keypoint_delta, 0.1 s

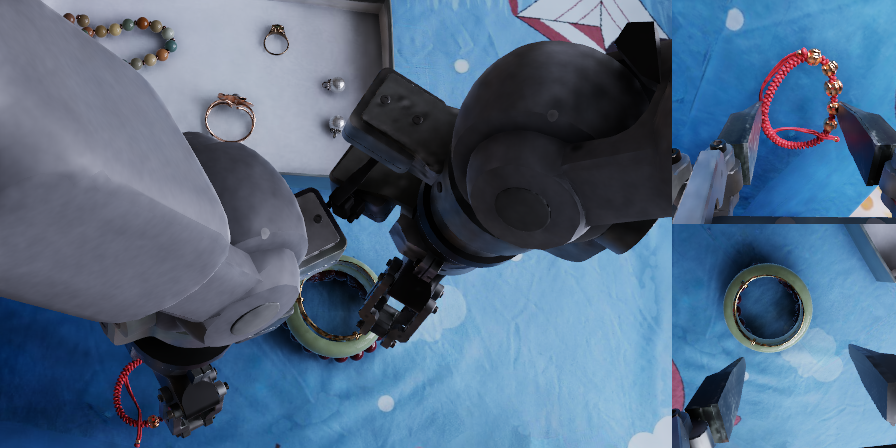R 213 775 265, 0 100 8, 47 -7 88, 73. L 50 831 192, -1 100 -2, 50 -1 -87, 48. Camera 863, 20 91 36, 98 -21 0

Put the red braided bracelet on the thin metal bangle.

R551490506496498486505501500 L520472511501500517496498490
